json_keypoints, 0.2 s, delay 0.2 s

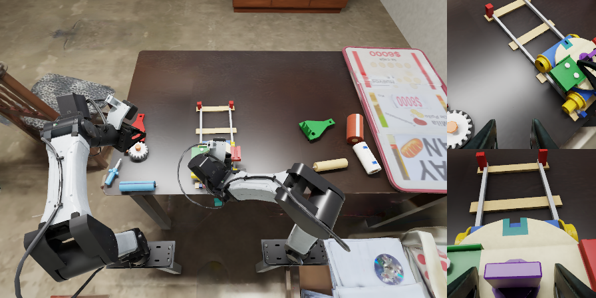R 323 5 104, 88 -1 -48, -1 -100 -1, 55. L 315 242 248, 53 -51 -68, -59 -80 14, 26. Camera -98 -2 843, 51 -2 -86, -2 -100 2
{"right": {"points": [217.7, 6.1, 161.3, 323.7, 42.6, 104.4, 322.7, -32.4, 103.8]}, "left": {"points": [250.7, 303.1, 329.5, 301.0, 223.4, 251.5, 328.3, 260.5, 245.1]}}

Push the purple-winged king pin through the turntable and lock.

{"right": {"points": [199.0, 6.4, 175.3, 306.2, 42.9, 120.4, 304.5, -33.1, 119.2]}, "left": {"points": [304.4, 314.3, 328.1, 351.6, 253.2, 233.5, 353.3, 295.8, 217.7]}}
